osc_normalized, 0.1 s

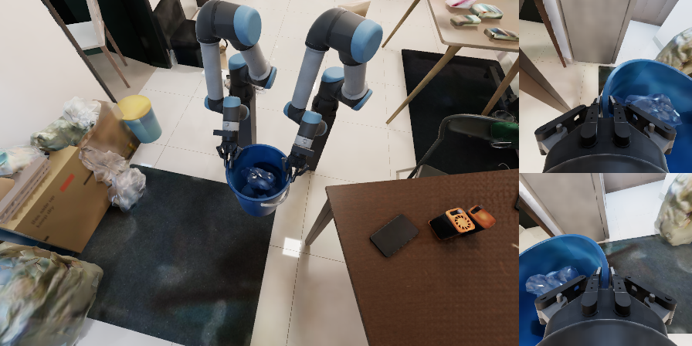R 538 -162 -99, 74 9 -66, -4 -98 -18, 17. L 548 131 -100, 70 -15 -70, -4 -98 17, 17. Camera 1096 117 830, -50 -12 -86, -23 97 0

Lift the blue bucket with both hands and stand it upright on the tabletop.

[0.002, 0.010, 0.037, 0.000, 0.000, 0.000, 0.99, 0.006, 0.011, 0.035, 0.000, 0.000, 0.000, 0.99]
